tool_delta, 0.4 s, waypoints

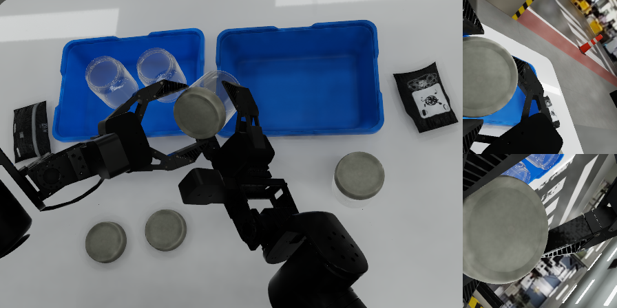R -141 644 315, -42 13 90, 65 -65 40, 84. L -147 608 270, 77 42 49, 24 52 -82, 85. Camera 841, -15 94 31, 99 16 0

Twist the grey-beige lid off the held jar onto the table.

R486502499500497499458 L508504500498503499514
